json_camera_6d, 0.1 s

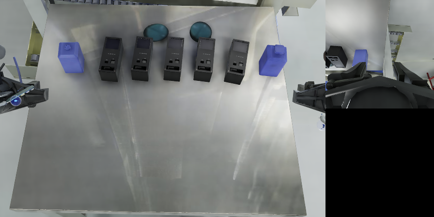R 312 -35 664, 1 -24 97, -100 -3 0, 58. L -283 -42 658, -1 -25 97, -100 -1 -1, 51. Camera 712, 2 -41 -91
{"right": {"position": [0.312, -0.035, 0.664], "rotation": [-0.032, 0.969, 0.243, -0.999, -0.034, 0.002], "gripper": 0.058}, "left": {"position": [-0.283, -0.042, 0.658], "rotation": [-0.014, 0.967, 0.253, -1.000, -0.011, -0.013], "gripper": 0.051}}

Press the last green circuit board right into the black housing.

{"done": true}
